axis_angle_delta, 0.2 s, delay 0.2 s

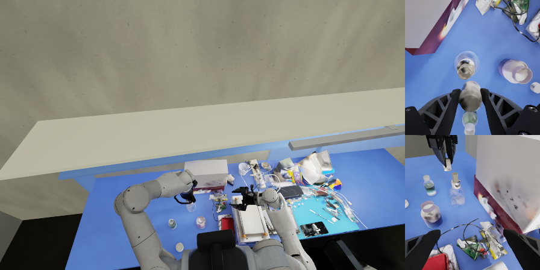R 366 -167 212, 33 78 -53, 92 -39 0, 82. L 403 118 202, 0 -2 -100, -80 -60 1, 27. Camera -72 34 1288, 69 -5 -73, -11 -99 -4

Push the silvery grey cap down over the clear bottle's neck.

right position: 0.0 0.0 0.0; rotation: -0.90 -0.18 -0.39 0.1
left position: 1.4 0.2 0.2; rotation: 0.81 -0.54 0.23 0.5; gripper: 1.0
